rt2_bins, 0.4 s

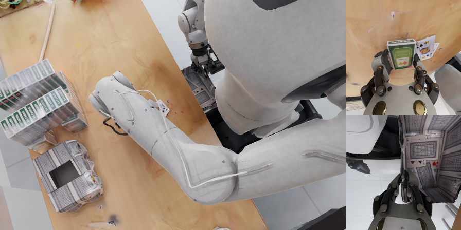R -22 -198 -77, 0 50 -87, 100 0 0, 7. L 313 -115 37, -11 -3 -99, -96 -26 11, 59. Camera 336 195 852, -16 -31 -94, -88 47 0

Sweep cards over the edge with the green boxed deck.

0 128 128 128 128 128 128 255 140 128 128 127 127 115 152
